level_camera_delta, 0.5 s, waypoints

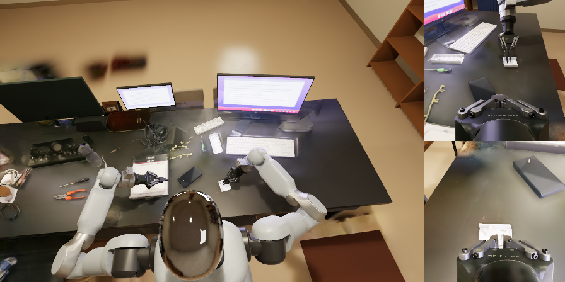R 41 1260 511, -60 78 -18, -28 0 96, 9. L -263 1128 482, 80 56 22, 27 0 -96, 0. Camera 1278, -2 84 54, 100 2 0

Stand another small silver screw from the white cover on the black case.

R497504501500493499500 L500500500500500500501
